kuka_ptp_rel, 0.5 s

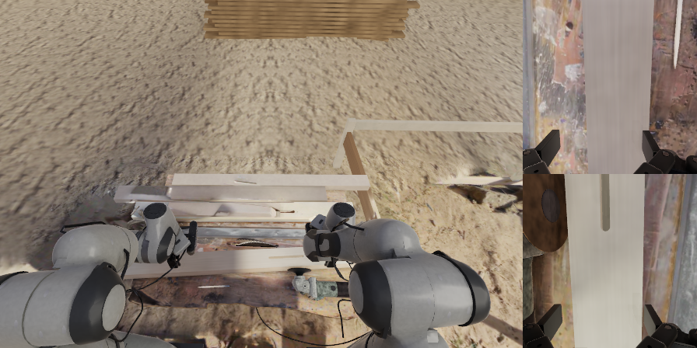R joints 32 1 -30 -156 0 156 -93, 400 -291 66, 0 0 -100, 100 7 0, 88. L joints -7 -7 8 -161 3 155 83, 375 305 86, 0 0 -100, -100 -7 0, 88. Camera -53 -33 1150, 63 1 -78, 3 -100 1

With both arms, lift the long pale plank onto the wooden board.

L: PTP_REL {A1 1.01, A2 -1.13, A3 0.87, A4 -2.64, A5 0.84, A6 1.61, A7 1.05}
L: GRIP(87.8)
